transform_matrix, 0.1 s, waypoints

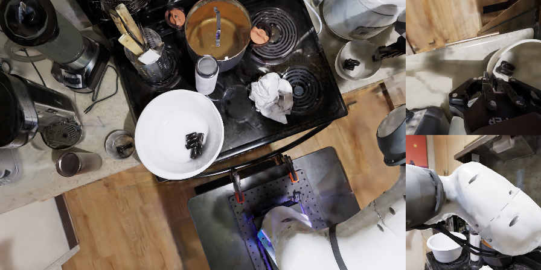R 432 -565 26, 3 12 -99, 24 96 12, 7. Camera 351 167 916, 6 -3 -100, -37 -93 0
matrix: -0.971 0.237 0.034 0.432 0.239 0.964 0.117 -0.565 -0.005 0.122 -0.993 0.026; gripper: 0.007

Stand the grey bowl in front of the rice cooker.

matrix: -0.971 0.236 0.028 0.431 0.237 0.964 0.119 -0.564 0.001 0.122 -0.993 0.025; gripper: 0.034
